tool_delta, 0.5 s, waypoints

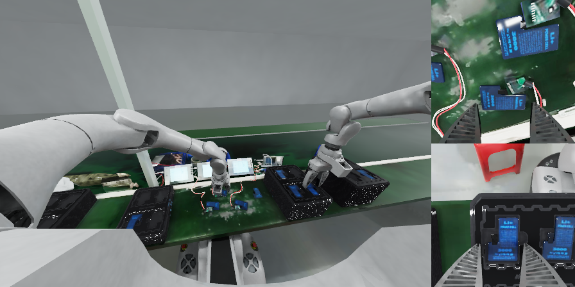R 521 517 466, -1 100 0, -99 -1 -11, 66. L 34 633 539, 7 94 32, -98 0 19, 85. Base. Camera 654, 0 48 88, 100 0 0

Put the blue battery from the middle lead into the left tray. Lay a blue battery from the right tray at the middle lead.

R500499500500500500495 L502498502500500500495 B500500500
